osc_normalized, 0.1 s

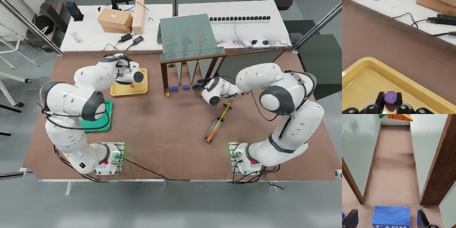R 570 -211 47, 74 10 -67, 14 -99 0, 78. L 654 406 125, 59 49 -64, 65 -76 2, 17. Camera -33 28 1051, 32 1 -95, -1 -100 -2

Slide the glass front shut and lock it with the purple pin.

[-0.095, -0.034, 0.098, 0.000, 0.005, 0.003, -0.19, 0.000, 0.000, 0.000, 0.000, 0.000, 0.000, 1.00]
